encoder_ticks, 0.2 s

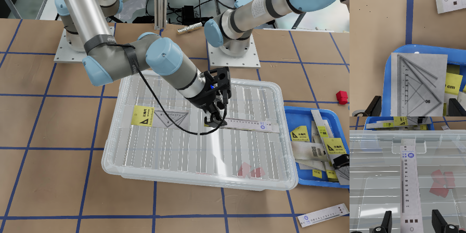R joints 117 -63 90 -140 -57 -51, 522 201 227, 5 63 -78, 100 -9 -1, 56. L joints -53 -128 -85 -53 93 36, 632 702 45, 1 8 -100, 1 -100 -8, 88. Camera 870 7 830, -49 6 -87, 2 100 6
3380,1326,3069,457,1395,1469,56,1445,592,1076,1444,3104,2458,88

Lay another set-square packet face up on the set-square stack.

3366,1286,3064,506,1401,1455,56,1446,581,1067,1465,3102,2458,87
